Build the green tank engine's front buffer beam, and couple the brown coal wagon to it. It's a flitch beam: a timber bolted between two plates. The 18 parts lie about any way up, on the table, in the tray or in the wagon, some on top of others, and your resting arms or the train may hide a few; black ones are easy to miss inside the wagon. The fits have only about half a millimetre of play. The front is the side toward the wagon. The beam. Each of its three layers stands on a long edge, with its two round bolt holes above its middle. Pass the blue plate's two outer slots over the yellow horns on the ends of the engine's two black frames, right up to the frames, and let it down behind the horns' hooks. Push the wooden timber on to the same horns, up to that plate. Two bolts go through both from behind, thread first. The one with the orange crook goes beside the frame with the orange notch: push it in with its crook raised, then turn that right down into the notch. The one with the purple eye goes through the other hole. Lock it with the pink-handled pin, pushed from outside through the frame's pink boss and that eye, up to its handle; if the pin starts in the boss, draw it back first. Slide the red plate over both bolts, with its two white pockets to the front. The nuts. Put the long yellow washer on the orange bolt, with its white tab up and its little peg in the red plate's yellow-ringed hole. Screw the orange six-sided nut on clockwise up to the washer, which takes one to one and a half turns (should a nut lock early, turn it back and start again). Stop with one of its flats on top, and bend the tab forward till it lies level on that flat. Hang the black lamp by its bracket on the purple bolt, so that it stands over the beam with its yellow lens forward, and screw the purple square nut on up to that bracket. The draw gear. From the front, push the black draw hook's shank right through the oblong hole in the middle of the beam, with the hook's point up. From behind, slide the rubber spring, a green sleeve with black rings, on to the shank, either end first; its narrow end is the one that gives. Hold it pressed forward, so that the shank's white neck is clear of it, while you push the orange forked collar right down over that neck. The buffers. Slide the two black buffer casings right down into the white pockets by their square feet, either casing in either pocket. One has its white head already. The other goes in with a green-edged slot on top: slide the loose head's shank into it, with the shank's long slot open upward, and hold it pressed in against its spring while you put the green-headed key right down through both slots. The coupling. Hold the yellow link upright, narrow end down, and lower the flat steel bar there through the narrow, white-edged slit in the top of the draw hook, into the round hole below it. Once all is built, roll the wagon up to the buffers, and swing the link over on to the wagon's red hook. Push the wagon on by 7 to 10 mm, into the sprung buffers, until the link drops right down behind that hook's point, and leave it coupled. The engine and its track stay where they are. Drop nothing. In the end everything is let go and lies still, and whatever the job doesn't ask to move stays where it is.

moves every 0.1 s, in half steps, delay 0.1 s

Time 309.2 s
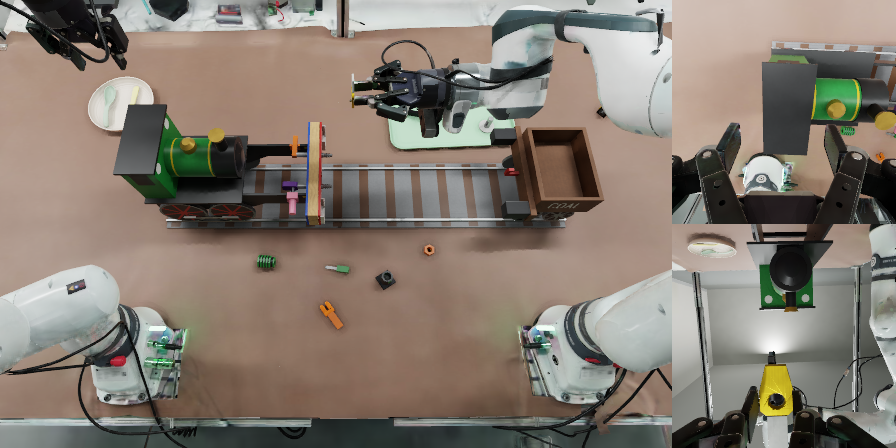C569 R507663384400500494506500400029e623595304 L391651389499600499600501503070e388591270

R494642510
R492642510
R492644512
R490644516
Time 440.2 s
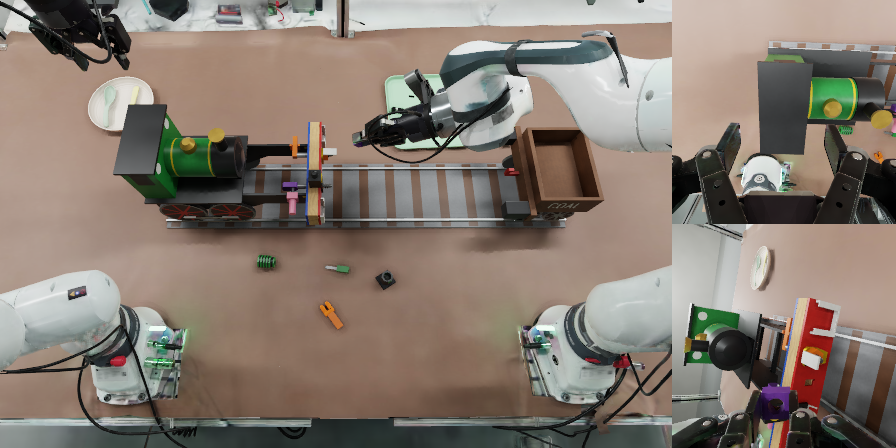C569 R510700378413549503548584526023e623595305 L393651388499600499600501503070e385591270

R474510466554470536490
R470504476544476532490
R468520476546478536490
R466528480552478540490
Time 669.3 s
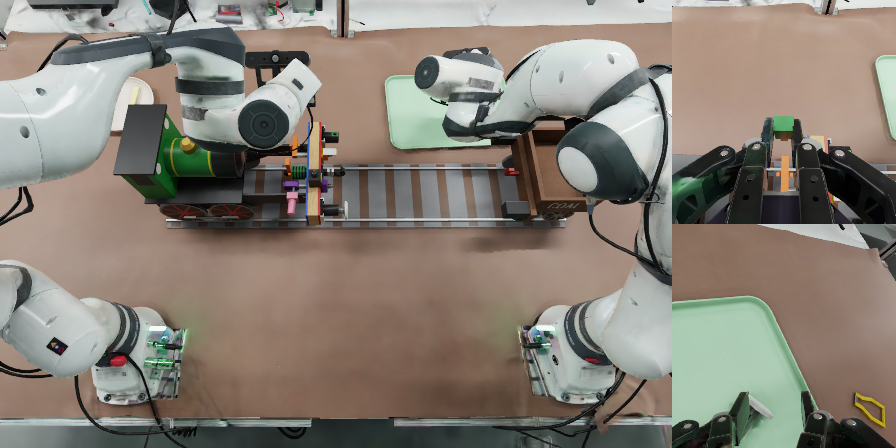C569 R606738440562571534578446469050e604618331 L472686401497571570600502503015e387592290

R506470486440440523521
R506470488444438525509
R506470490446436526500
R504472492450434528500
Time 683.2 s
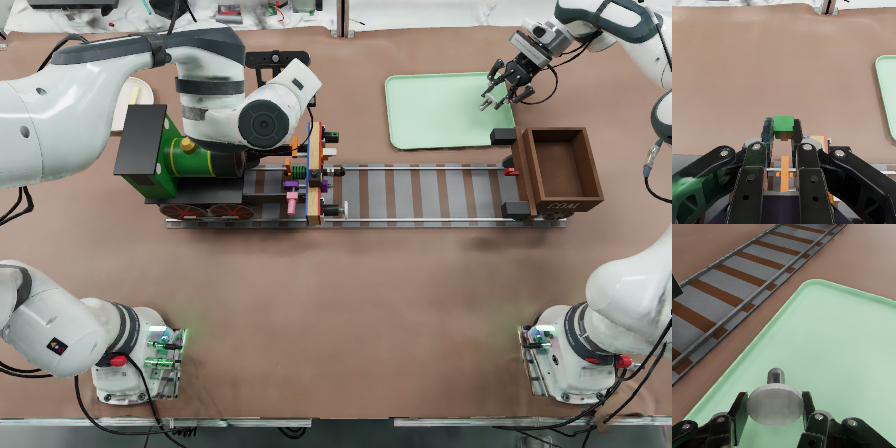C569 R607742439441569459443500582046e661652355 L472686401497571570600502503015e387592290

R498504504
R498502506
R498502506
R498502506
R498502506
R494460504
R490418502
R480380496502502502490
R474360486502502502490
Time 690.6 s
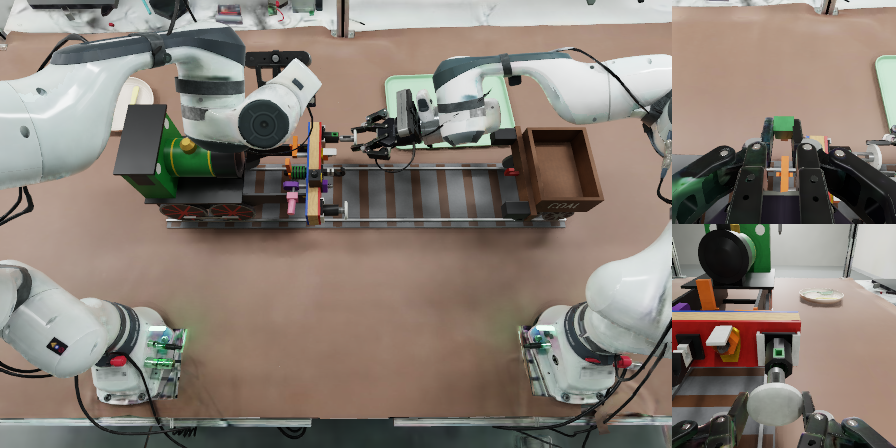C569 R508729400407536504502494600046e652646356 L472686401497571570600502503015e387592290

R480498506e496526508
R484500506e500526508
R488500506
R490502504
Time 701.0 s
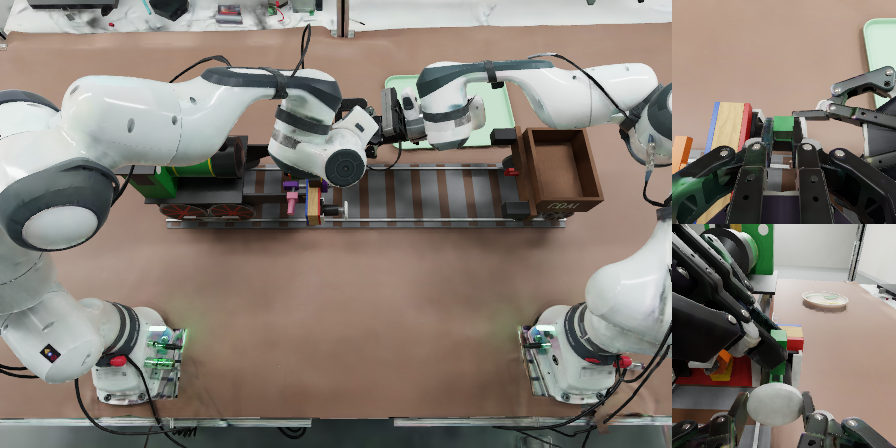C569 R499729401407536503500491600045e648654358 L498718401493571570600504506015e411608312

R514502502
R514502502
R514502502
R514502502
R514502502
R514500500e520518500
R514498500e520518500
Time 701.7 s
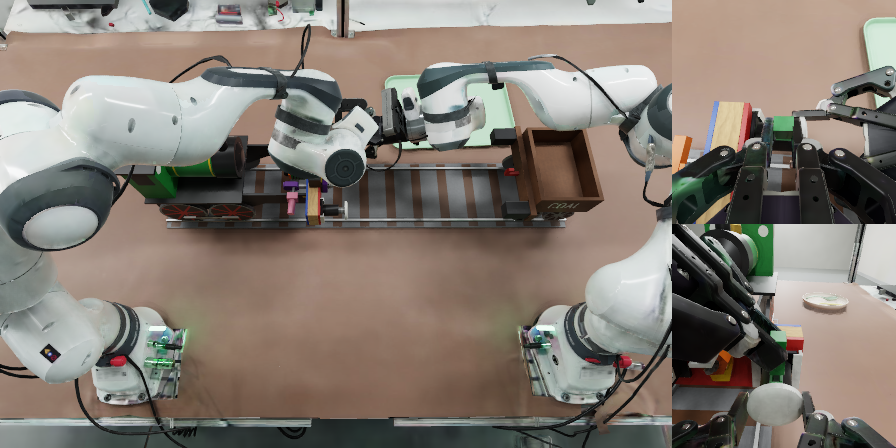C569 R499729401407536503500492600045e649655358 L498719401493571570600504506015e411608312

R514498498
R516496498
R516496498
R516496498
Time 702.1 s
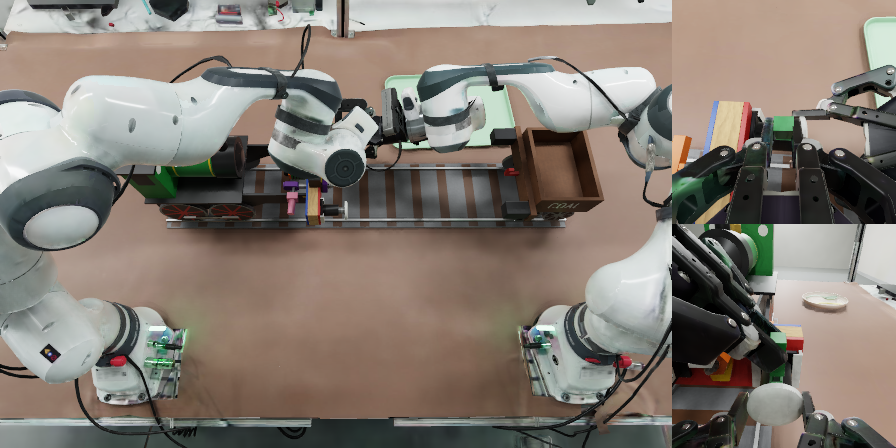C569 R499729401407536503500492600045e649656359 L498719401493571570600504506015e411608312

R516496498
R516496498
R516496498
R516496498
R516496498
R516496498
R516496498 L500502500
R516496498 L500508500
R516496498 L500512500
R516496498 L500516500
R516496498 L500520500500500502490
R516496498 L500522500
R516496498 L500522500
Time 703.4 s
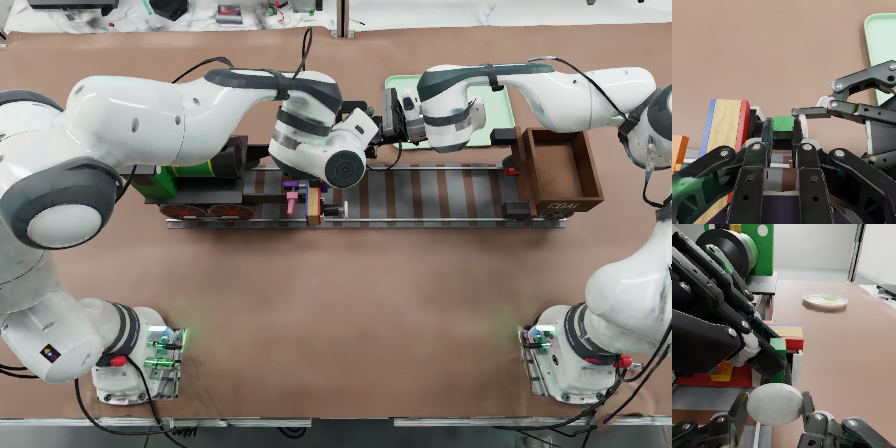C569 R499729401407536503500492600045e650656359 L498721401493572569600505505015e411608313

R516496498 L500522500
R516496498 L500500500
R516496498
R516496498
R516496498
R518494496
R522494496
R524494496
R526492494
R526492494
R522492494
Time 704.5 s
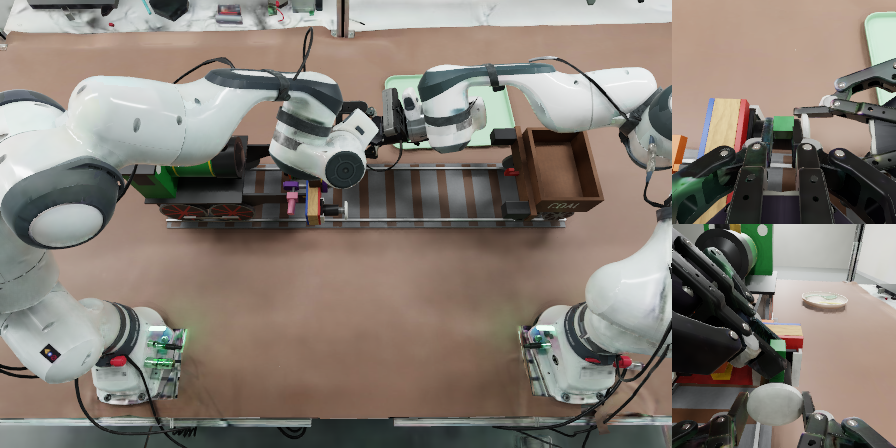C569 R500729401407536503500492600045e650656359 L498721401493572569600505505015e412609313

R520492494
R518492494
R516492494
R516492494
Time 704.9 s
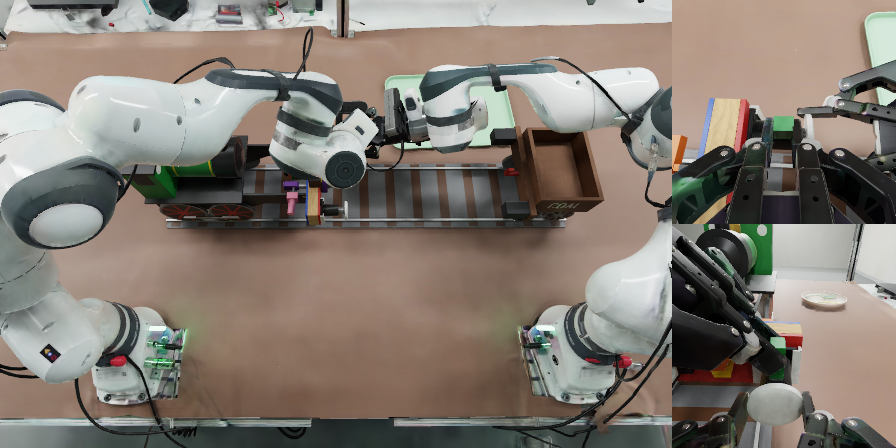C569 R501729401407536503501492600045e651656358 L498721401493572569600505505015e412609313

R514492494
R510492494
R508492494
R508492494
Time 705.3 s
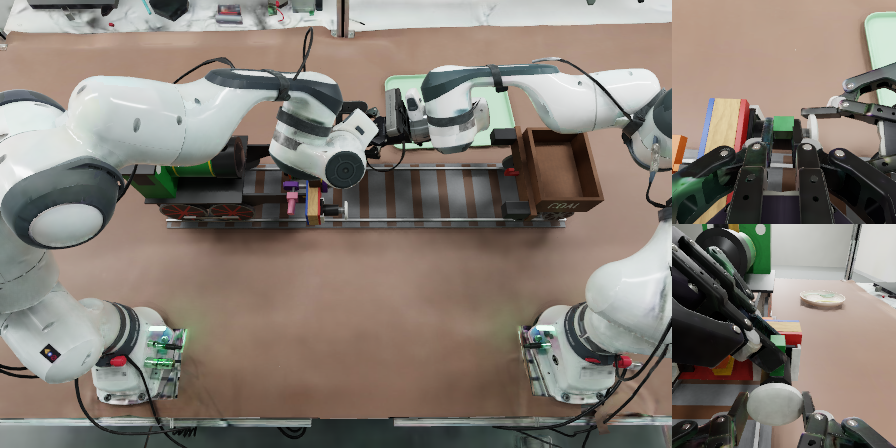C569 R502729401407537504501492600045e652656358 L498721401493572569600505505015e412609313

R508492494
R508492494
R508492494
R508492494500500502523
R508492494500500502523
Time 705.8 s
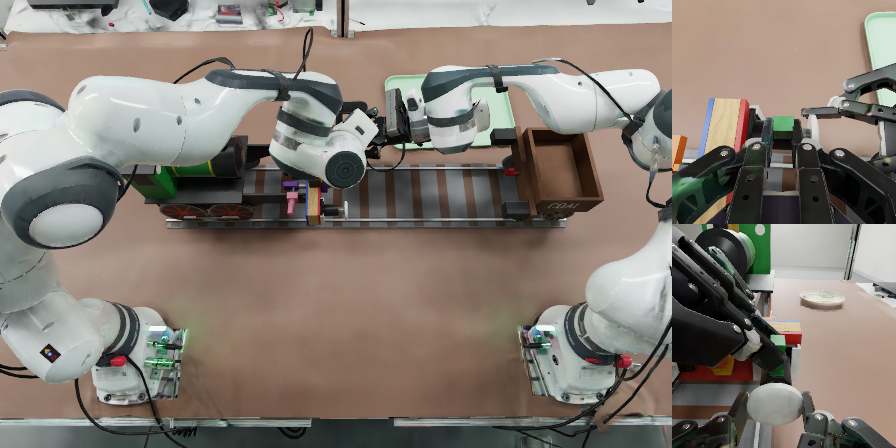C569 R502729401407536504502492600045e652657358 L498721401493572569600505505015e412609313

R508492496500500502523
R506490494500500502519
R498486492502498504506
R492486490
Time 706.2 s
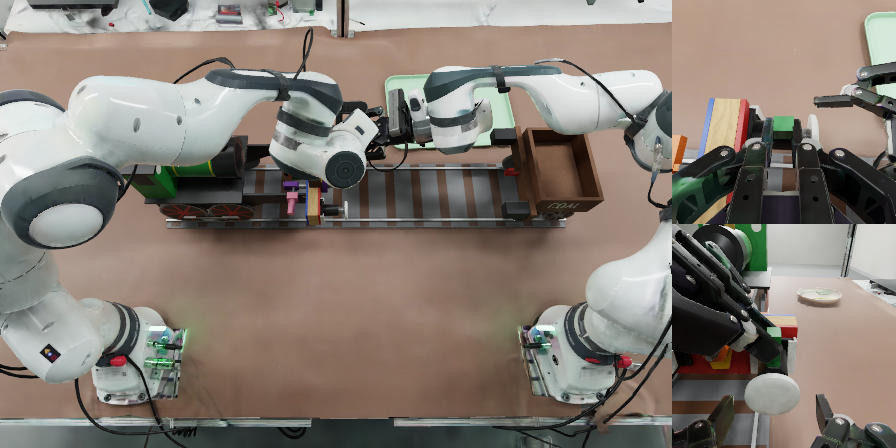C569 R504730402407537506503493600068e653657358 L498721401493572569600505505015e412609313

R488484488
R488484488
R488484490
R488484490
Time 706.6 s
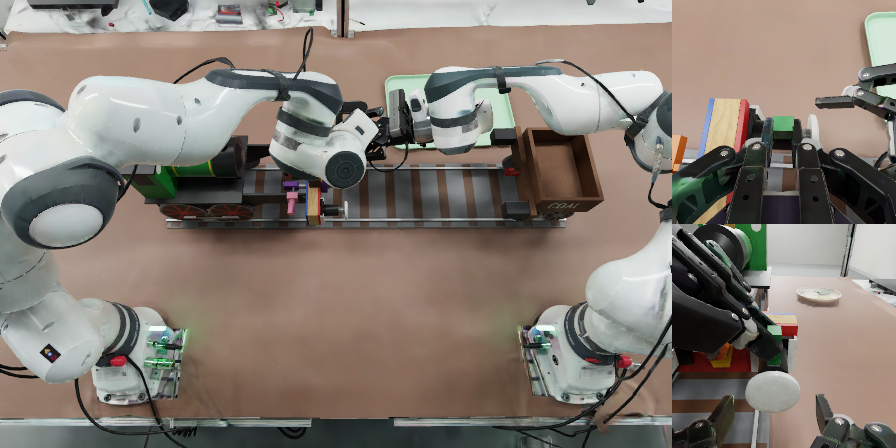C569 R504730401407537506503493600068e654657358 L498721401493572569600505505015e412609313

R488484490
R488484490
R488484490 L500500500500500500514
R488484490 L500500500500500500514
R490486492 L500500500500500500514
R494492494 L500500500500500500506
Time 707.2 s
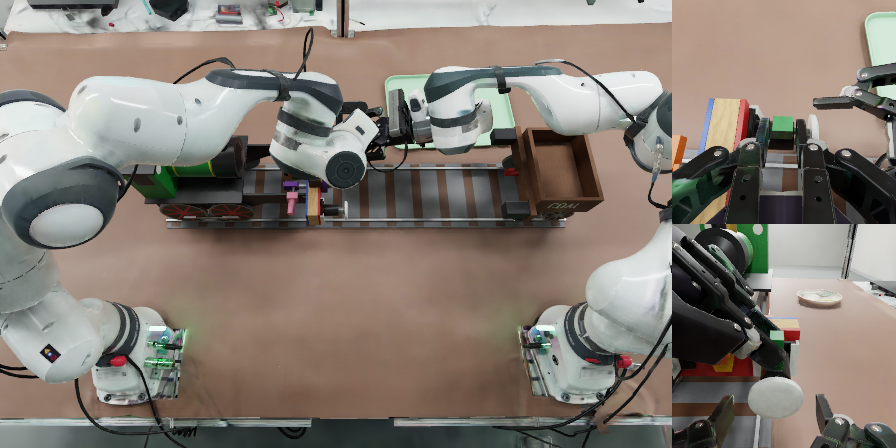C569 R503729401407537505503493600068e654658358 L498721401493572570600505505023e412609313

R498496498
L498496498
L498496498
L498496498
L498496498
L498496498
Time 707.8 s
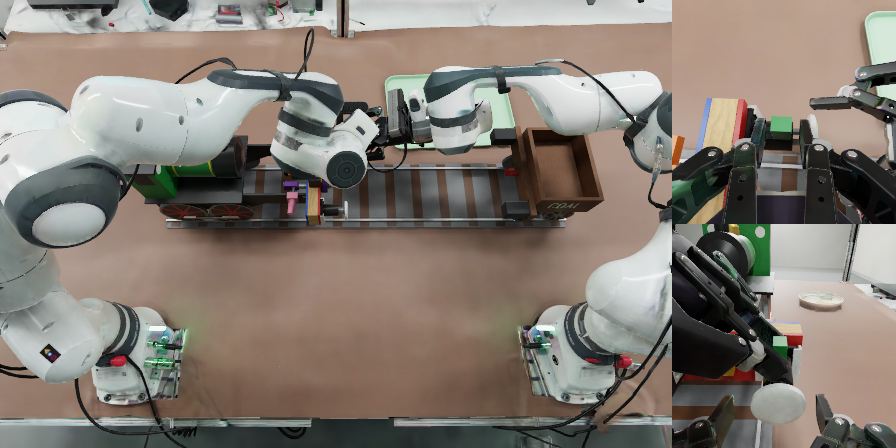C569 R503728400407536505502492600068e654658358 L498722401493572569600505505029e412609314

L498496498
R520492496 L498480482
R540484494 L498464468
R568474503496500496500 L498438452498498494500
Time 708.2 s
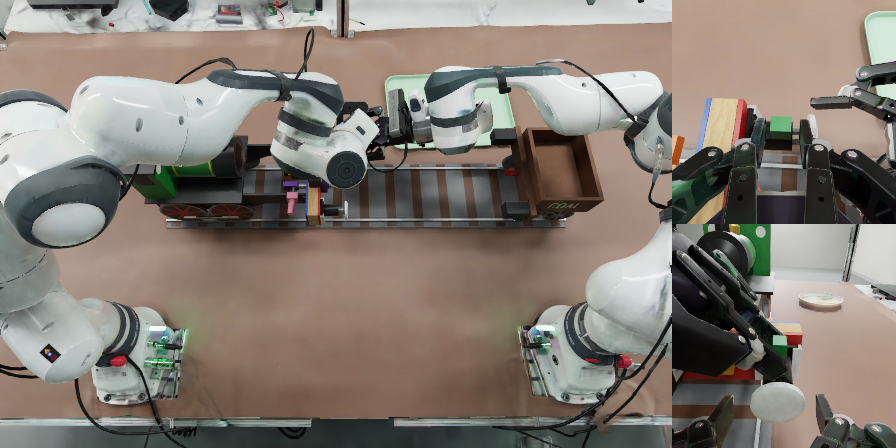C569 R503728400407536505502491600068e655657358 L499721400493572570600505505029e412609313

R588466511494500492500 L493418442496496490500
R598468529488502482484 L489390442490488474500
R602470545482504472484 L486368446484482460500
R605478557478508462484e453296428 L476364454476476448500
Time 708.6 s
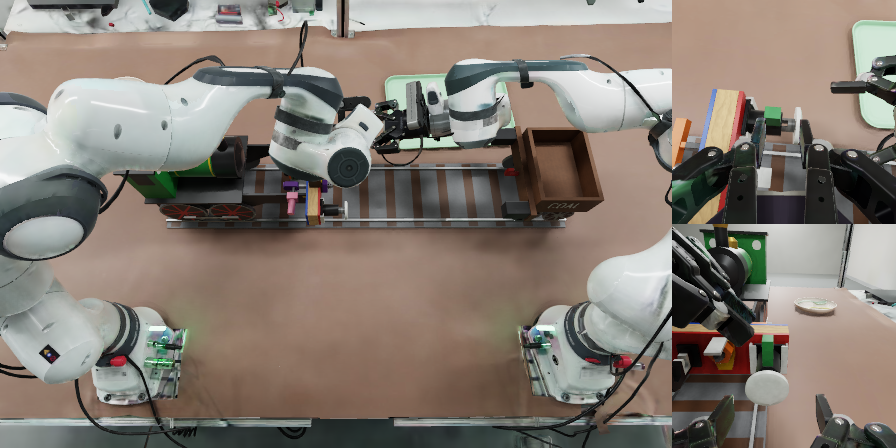C569 R514723404406534505503494600061e662651354 L502711395496574567600496509029e408604308

R609478567476510454500e427292417 L466368462473472440500
R619474575476512450500 L462390464469468438540
R627468581478514450500 L462408464467466438540
R633466585480516450500 L468430460463464442540
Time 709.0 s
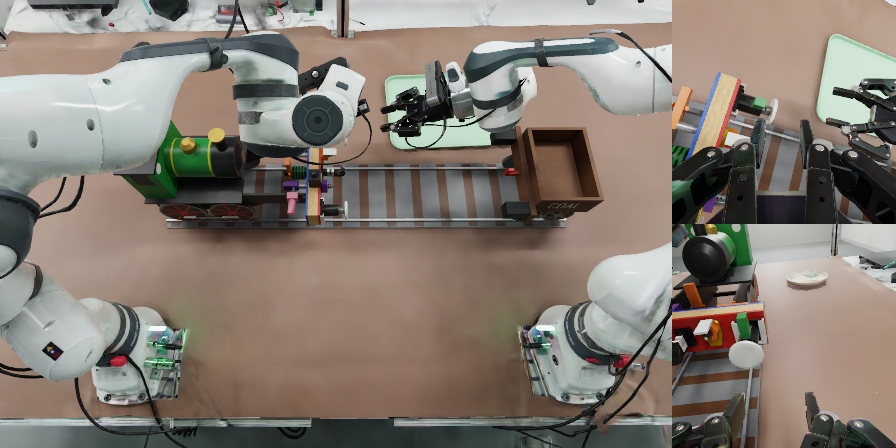C569 R530723412412547503506506600052e659631346 L502690390511581557591468528036e397596298

R633462585480518452500 L474444456461464444529
R633462577482520456500 L478460456458464446517
R633460573482520458500 L480470458456464446505
R635460565484520460500 L478482462454462450500
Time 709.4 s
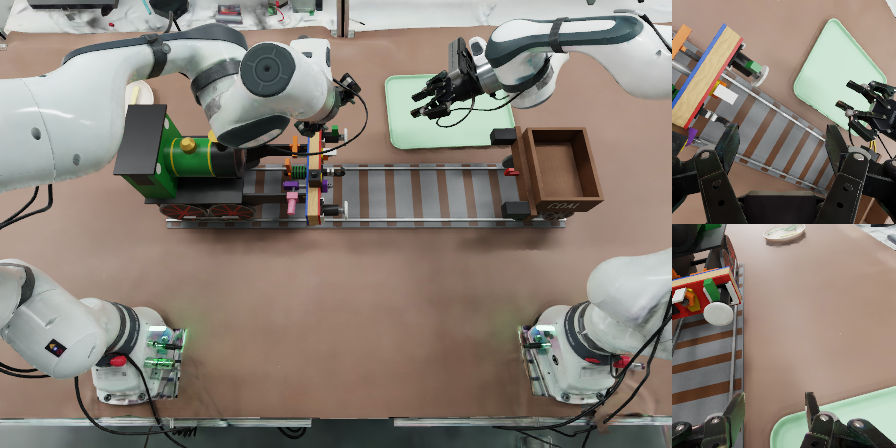C569 R551722421424565502514514598052e653615337 L501681384527587541570453554072e390593291

R637462561484522462500 L476490468454462454500
R639462557486522464500 L474496474456462460500
R640462551488522464500 L476500478456464462500
R640464545488524464500 L478506478458466466500
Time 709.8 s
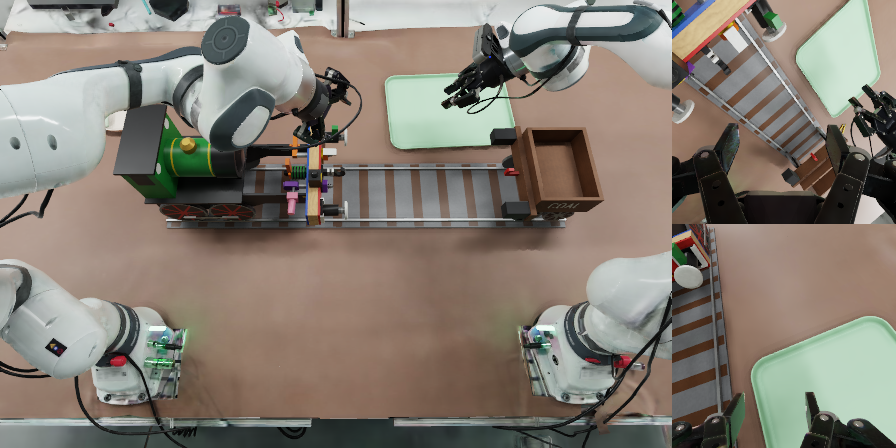C569 R573723427436577501525520595052e650610332 L501679379542587525545456578072e387592288

R640466541490524464500 L478510476456466470500
R638468535490524466500 L478514476456468474500
R638468529492524466500 L480516476456472476500
R638472525492524466500 L480518478456474478500
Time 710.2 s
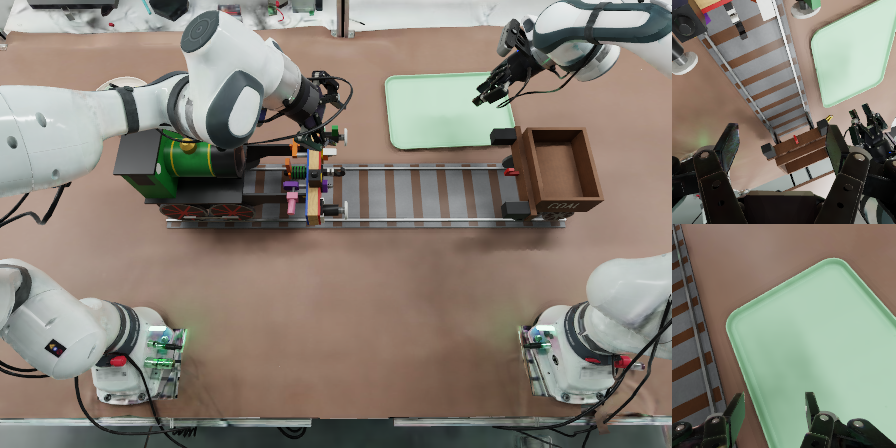C569 R593725430448585500535521591052e650608330 L501681376552584514526469592072e387592287

R640474521494526466500 L480520478456474480500
R638480515494526466500 L480524480454474482500
R638482511494526466500 L482526482454474484500
R636488503496526464500 L484522490468482488500
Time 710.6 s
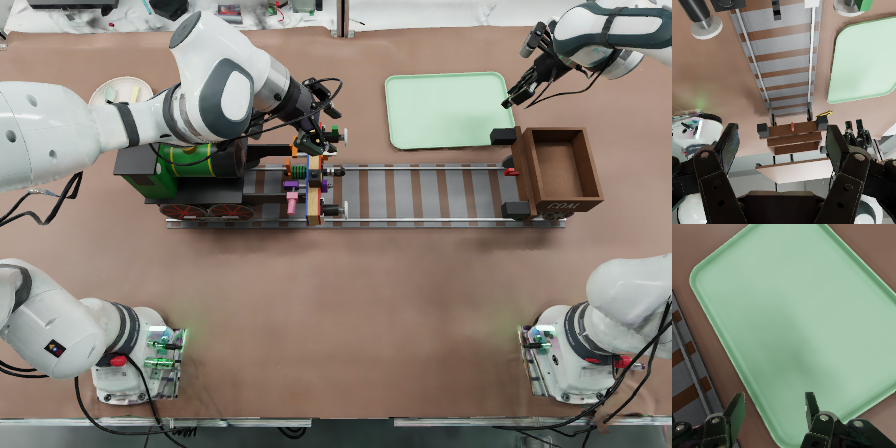C569 R617730430463593500548520585052e652607328 L501683372561579501509493599072e386592288

R634492499496526464500 L486516498482488494500
R632498491498526464500 L490512502490492498500
R630502487500526464500 L490508504494494498500
R626508483502526466500 L490508504496494498500
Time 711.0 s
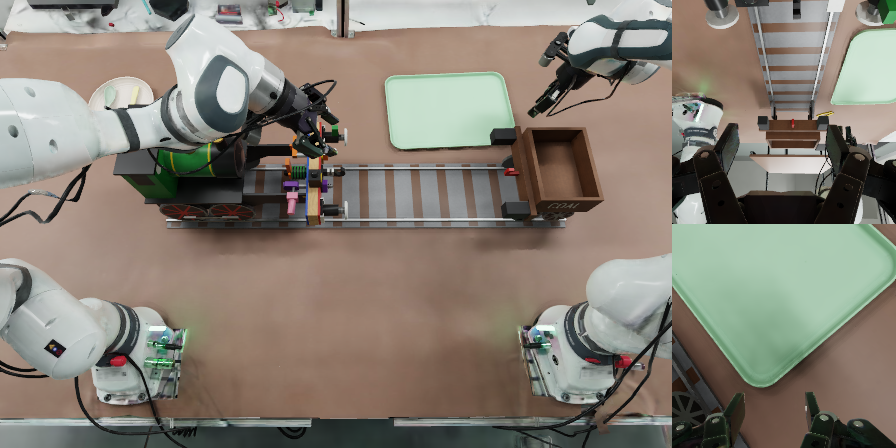C569 R636736428475597497558517580052e653608328 L500685371564577496504501600072e386592289

R620512481504526466500 L490508504
R596518489506524470500 L490508504
R574524499508520474500 L488508504
R540528514508514482500 L488508504
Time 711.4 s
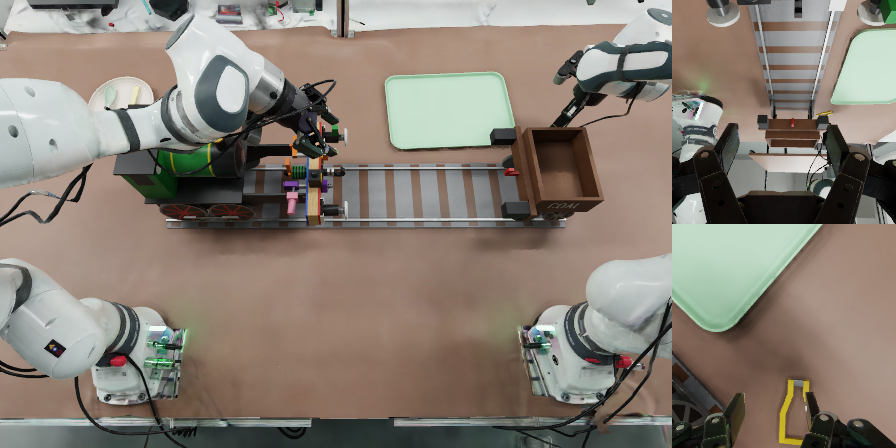C569 R656746420490599496568510573052e655608328 L500684371564576496503502600072e386592289

R518534526508510488500 L488508504
R506516536510508492500 L488508504
R506496540510508492500 L488508504
R508476542510508492500 L488508504
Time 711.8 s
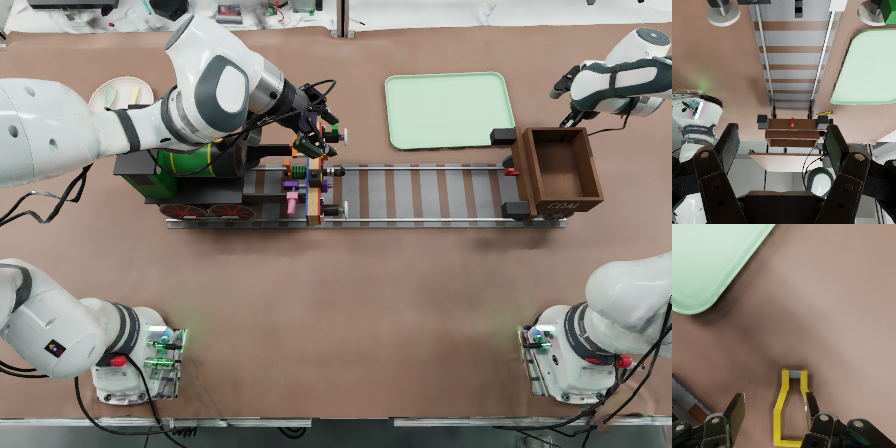C569 R659755418493600496569508572052e656611331 L500685371565576496503503600072e386592289

R510462542510508492500 L490506504
R512458542510508492500 L494502504
R512458542510508492500 L496500504
R510458542508508492500 L498498504
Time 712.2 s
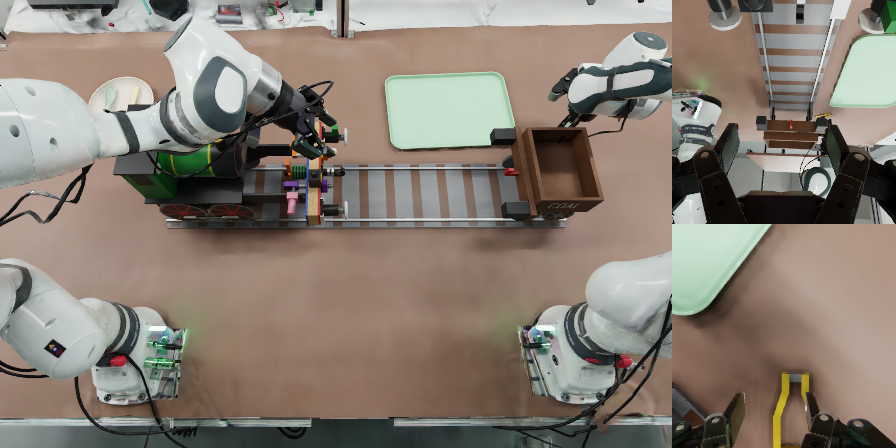C569 R659756418493600496570508571052e656612332 L499686371565576496501504600072e386592289

R510458542508506492500 L498498504
R508460536508504492500 L498498504
R508464528506504494500 L498498504
R508466524506504494500
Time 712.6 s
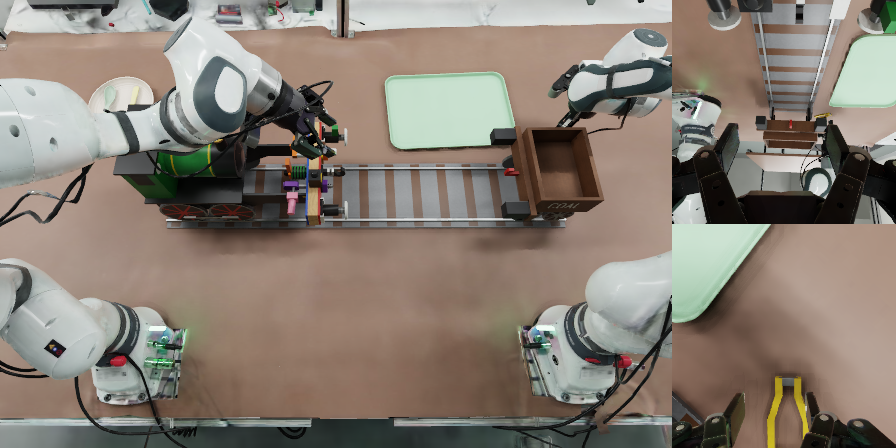C569 R659755420493600498570506571052e656612332 L499686371565576496501504600072e386592289

R510466524506504494500
R508466524506504494500
R508466524506504494500
R508466524506504494500
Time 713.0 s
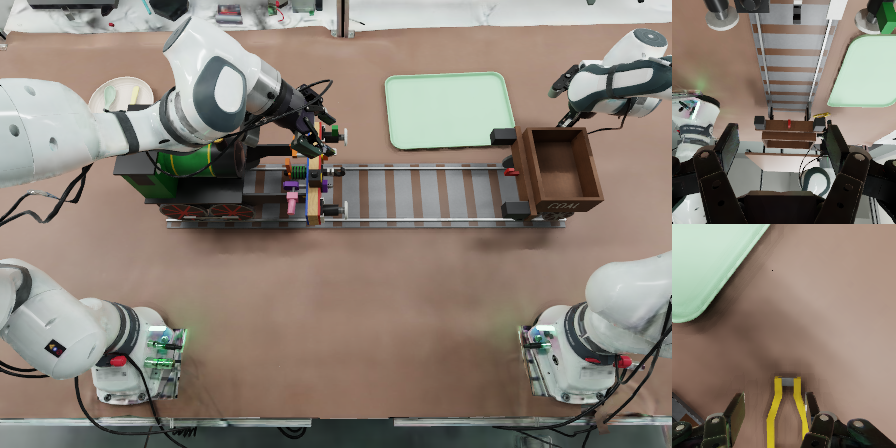C569 R659755420494600498570506571052e656612332 L499686372565576497501504600072e386592289

R508466524506504494500
R508466524506504494500
R506468520504504494500
R504476512
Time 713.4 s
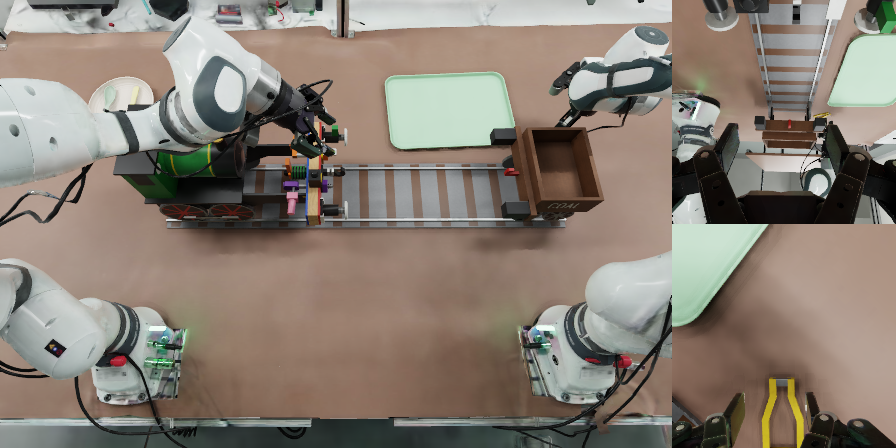C569 R660753422495600500571504570052e655611332 L499686372565576497501503600072e386592289

R502488504
R502496498
R502502494
R502502494
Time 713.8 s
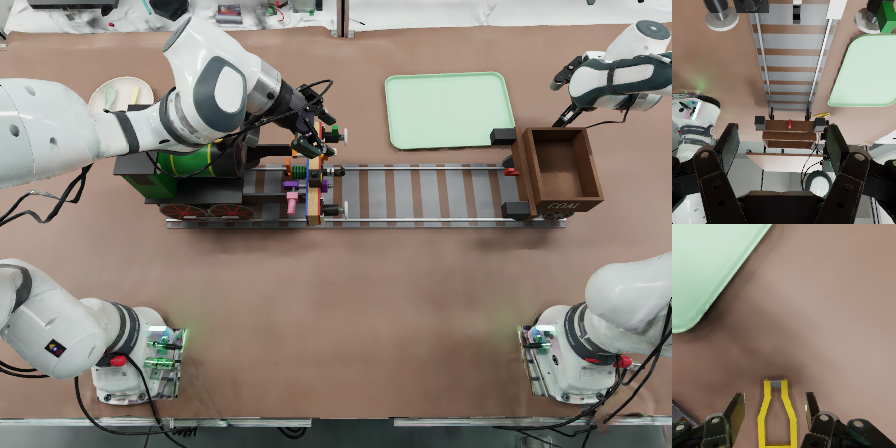C569 R660751424496600501572502570052e654610331 L499686372565576497501503600072e386592289

R502502494
R500502494
R500502494
R500522496494500498500
R498544496492498494500
R496560498490498494500
R494572502490498494500
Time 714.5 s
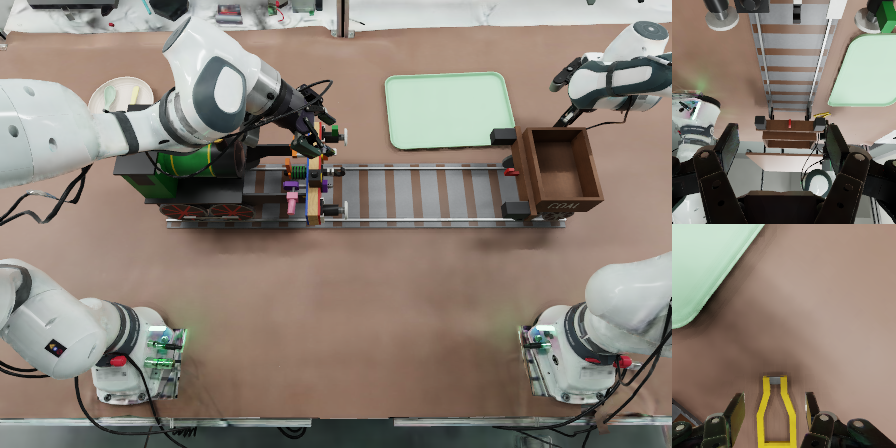C569 R660751423498600500572501570052e653610332 L499685372565576497501503600072e386592289

R496570508492500496500
R500564512
R502546514
R502532514
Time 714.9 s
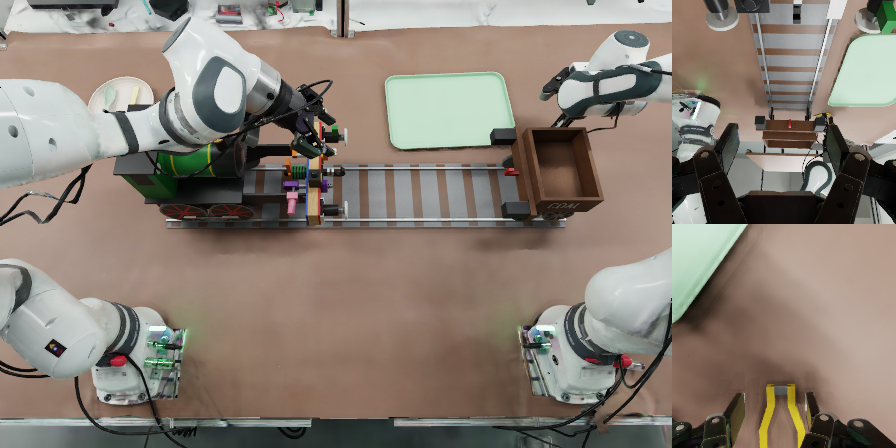C569 R659759421501600496571502570052e652614336 L499685371565576497501503600072e386592289

R502520514
R500516512
R500514512
R500516510
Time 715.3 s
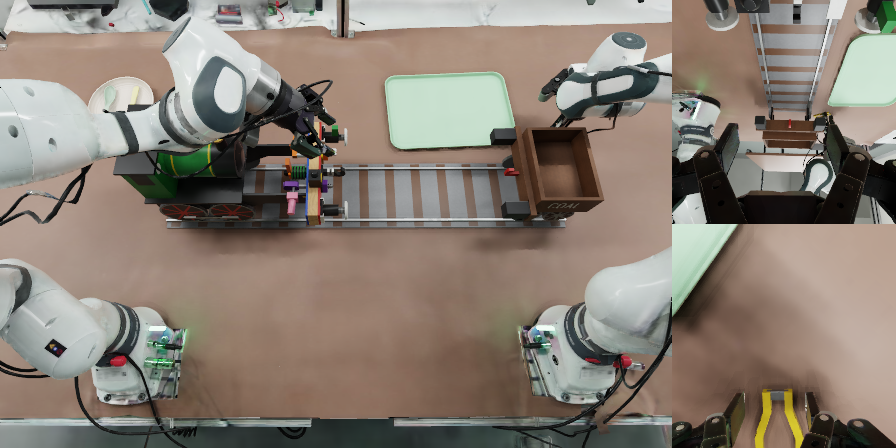C569 R660761422501600495572502570052e653616337 L499685371565576497501503600072e386592289

R500516510
R500516510
R500516510
R500516510
R498516508
R498512508
R498508504
R498506502
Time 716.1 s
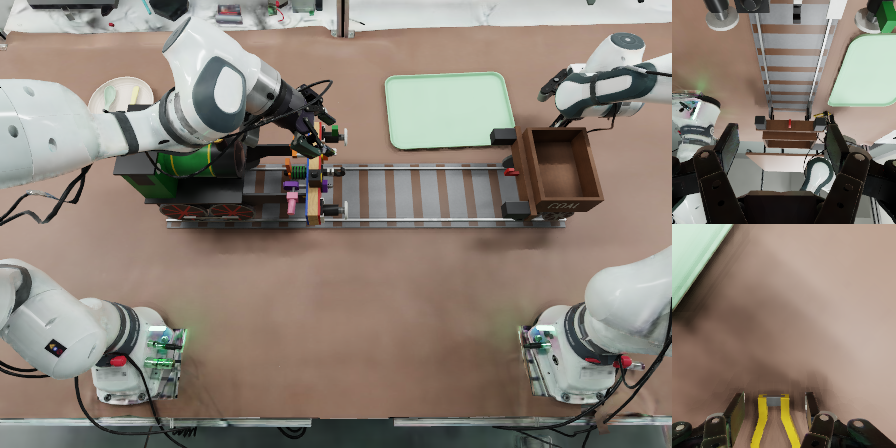C569 R660762423501600496572502570052e653617338 L499685371565576497501503600072e386592289

R498506500
R498506500
R498506500
R498506500
R498506500
R498506500
R498506500500500502460
R498506500500500502460
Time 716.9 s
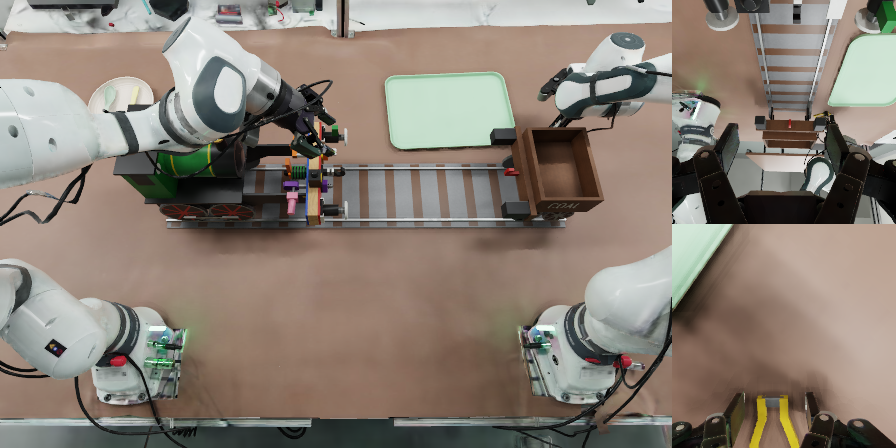C569 R660762423501600496572502570052e653617338 L499685371565576497501503600072e386592289

R498506500500500502460
R496510492498500502462
R494512488498500502474
R492512488498500502475
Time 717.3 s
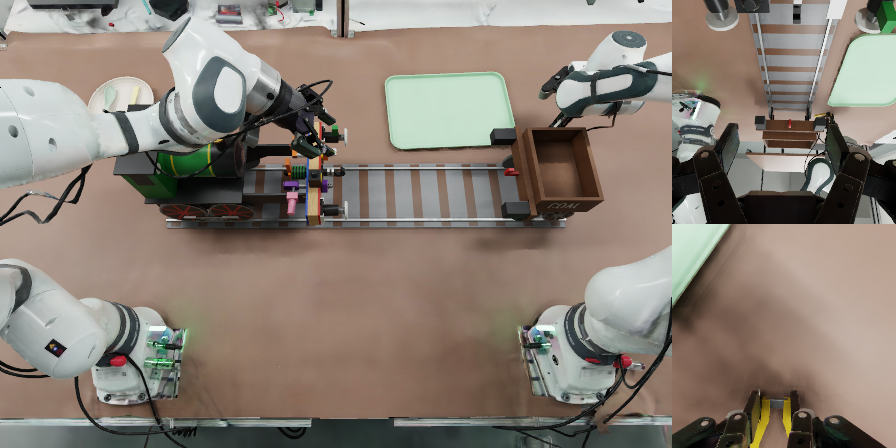C569 R661762425502600497572501570026e653617338 L499685371565576497501503600072e386592289

R492512488498500502475
R492512488
R492512488
R492512488
R492512488
R492492488
R492474490
R492452490
R492432490
R492414488
R492400486
R492418482
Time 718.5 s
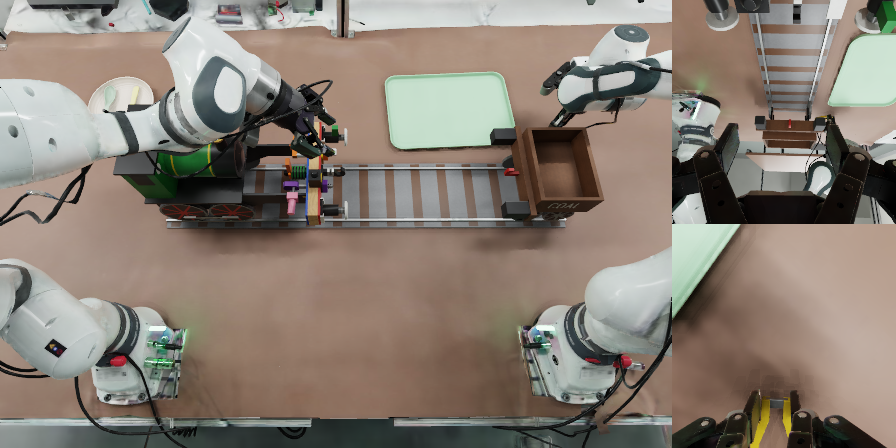C569 R660759426502600497571500570026e653616337 L499685371565576497501503600072e386592289

R490438480498500506490
R490462476496500506490
R490476474496500508490
R490480474496500508490
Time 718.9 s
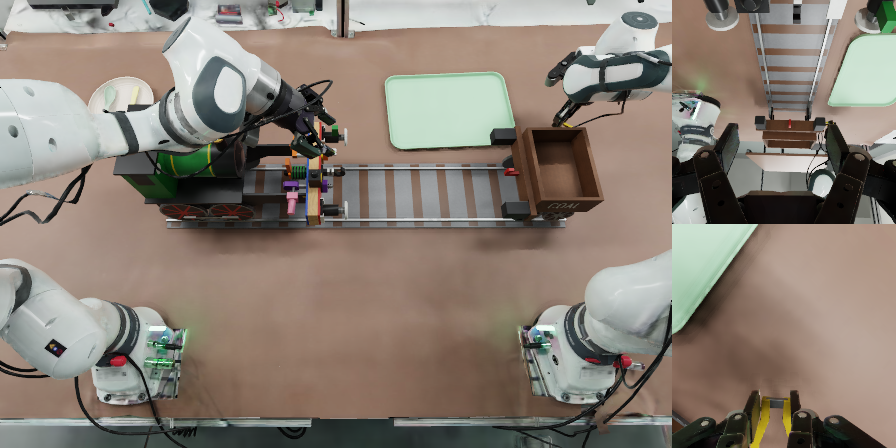C569 R661751426503600497571499570026e651612334 L499685371565576497501503600072e386592289

R490480476498500508490
R490480476498500506490
R492480476498500506490
R492480476498500506490
R492480476498500506490
R492480476498500506490
R492480476498500506490
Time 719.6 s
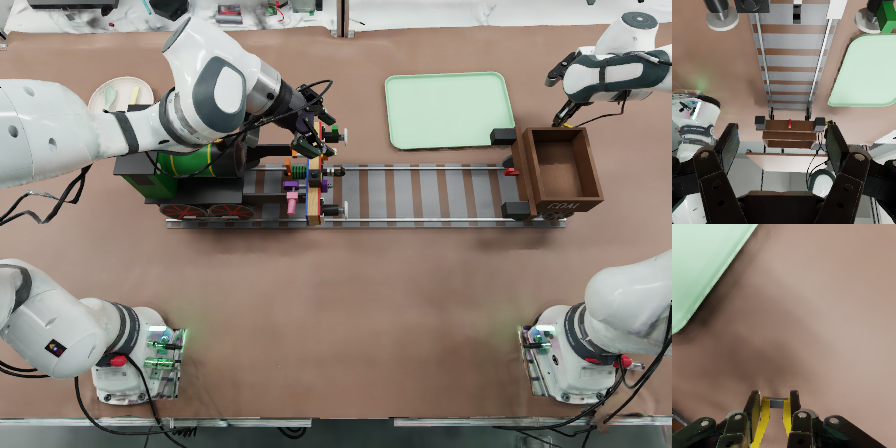C569 R660751426503600497572500570026e651612334 L499685371565576497501503600072e386592289

R492480478498498506490
R496480482
R498484486
R498490492
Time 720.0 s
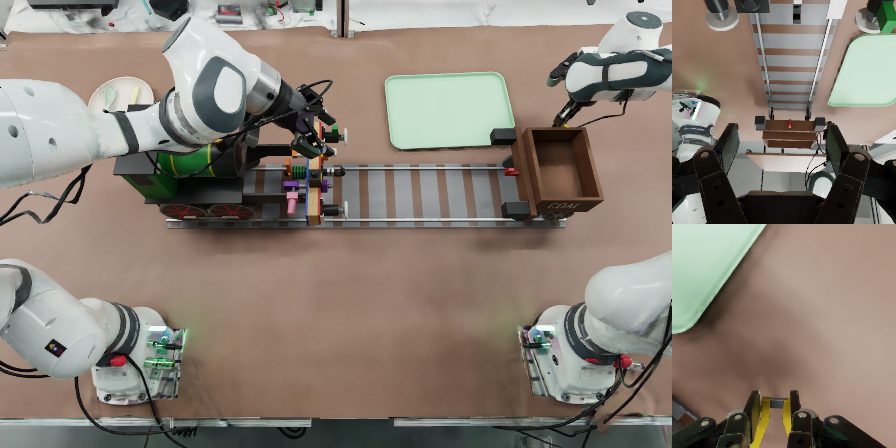C569 R660749424501600496572502569026e652611333 L499685371565576497501503600072e386592289

R498494494
R498496496
R498496496
R498496496
R498496496
R498496496
R498496498
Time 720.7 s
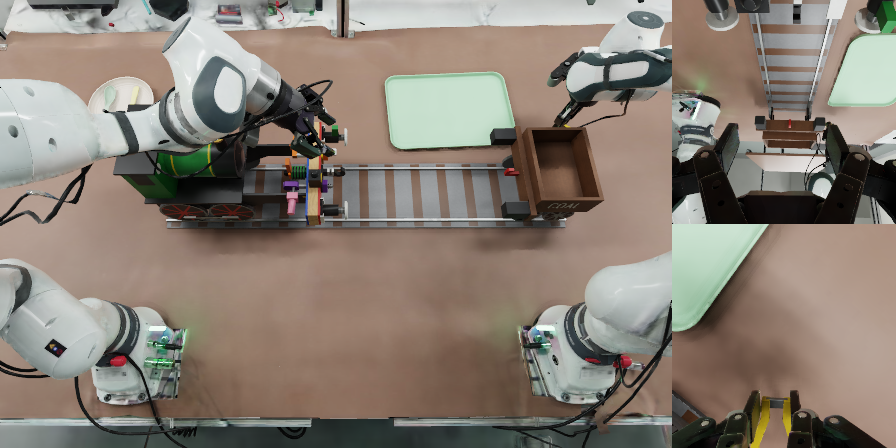C569 R660749424501600496572502569026e651610332 L499685371565576497501503600072e386592289

R500496498
R500496498
hold
hold
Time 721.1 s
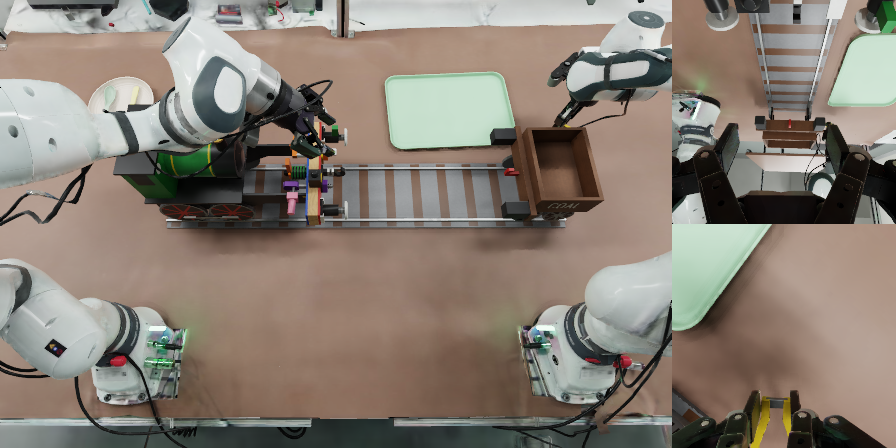C569 R659749424500600496572502570026e651610332 L499685371565576497501503600072e386592289

hold
hold
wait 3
R474462506500510506490
R446422512498520514490
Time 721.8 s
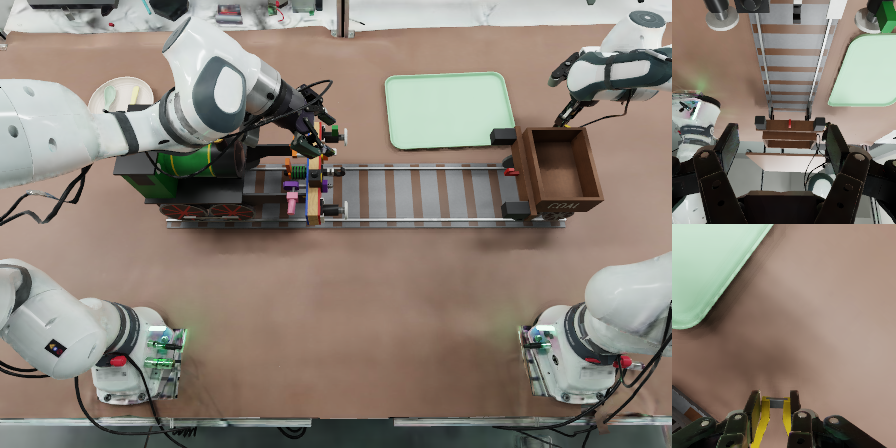C569 R659748423500600496572503570026e651609331 L499685371565576497501503600072e386592289

R426384517498528518490
R420360523498534520490
R416358523496538520490
R414364521494542520490
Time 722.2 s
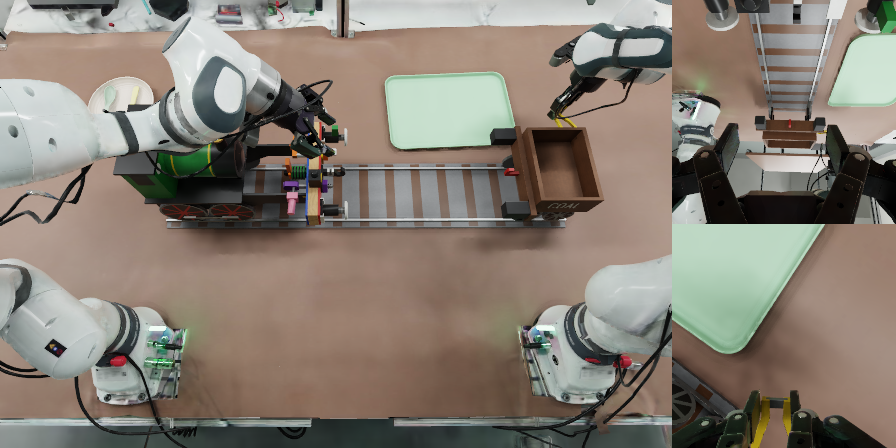C569 R648733424489599495578512561026e649605325 L499685371565576497501503600072e386592289

R412376519492544520490
R410382519492546522490
R404388517490546522490
R402390515486548522490
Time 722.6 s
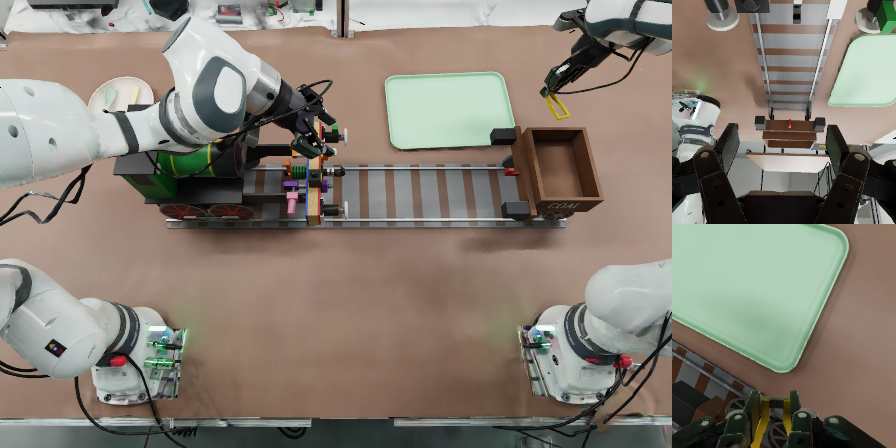C569 R635715425477597495585522547026e645600319 L499685371565576497501503600072e386592289

R396394511484548524490
R390398509482550526490
R386406505478550526490
R382410501476552526490
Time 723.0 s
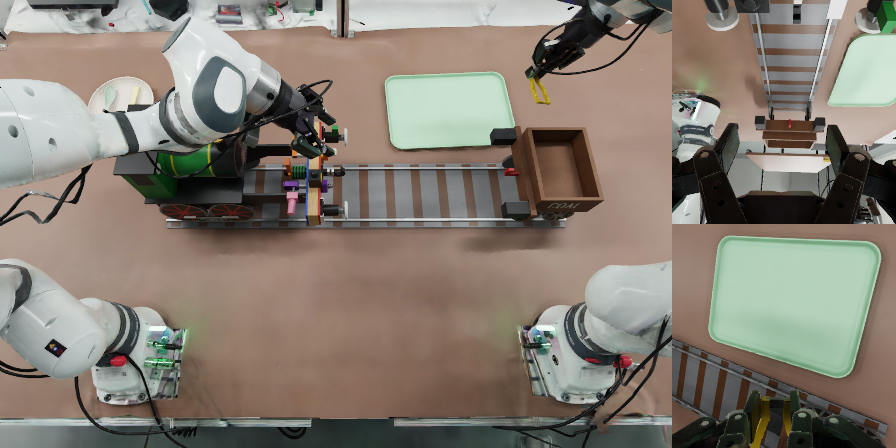C569 R615697424461592495589539523026e642597313 L499685371565576497501503600072e386592289

R376418497472552526490
R372424493470552528490
R368436487466550528490
R366444483464550530490
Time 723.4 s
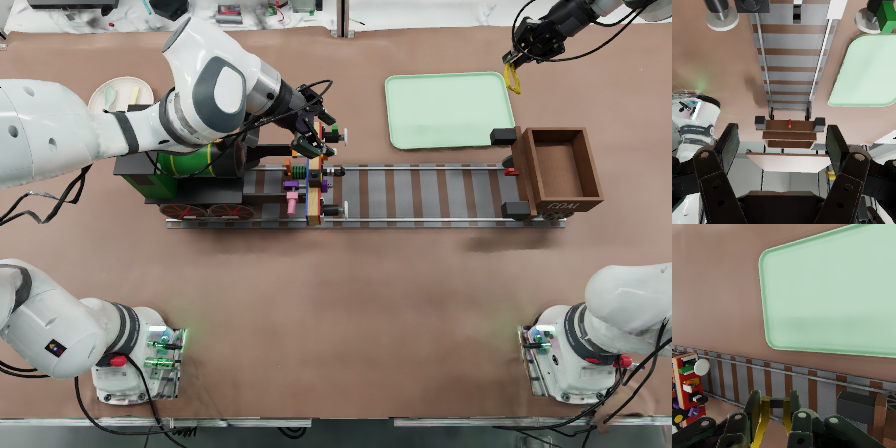C569 R598685422448585494585552500026e639596310 L499685371565576497501503600072e386592289

R364458473460550530490
R364470465458548530490
R364484457454548530490
R366494455452546528490
